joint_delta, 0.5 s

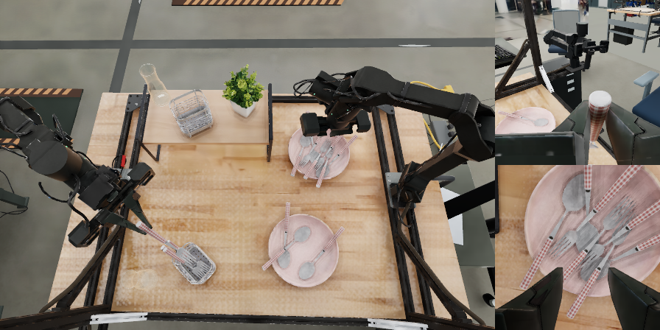R joints -27 89 75 -70 -1 53, 137 -199 160, 4 11 -99, 15 -98 -10, 33. L joints -36 44 53 -22 1 -1, -178 220 361, -58 -79 -22, -81 59 1, 11. Camera -271 9 910, 38 3 -92, 2 -100 -2

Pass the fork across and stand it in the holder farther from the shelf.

R347516365583505805501 L478639515461499499489
